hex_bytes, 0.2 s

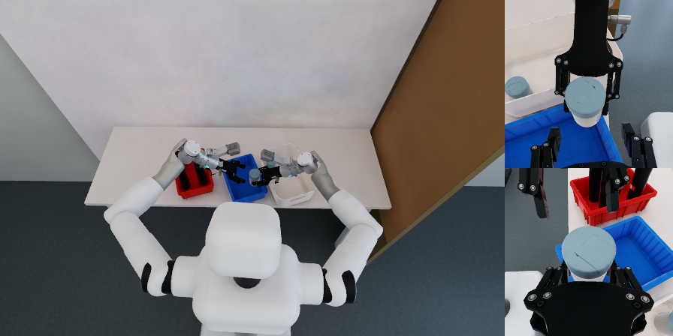R 9 1062 664, -81 58 9, 11 -1 99, 45. L -44 1015 658, 77 64 3, 4 0 -100, 67. Camera 1236, 0 83 56, 100 0 0

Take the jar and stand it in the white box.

73C9436F36468019458E77577CB6E89C282869B113
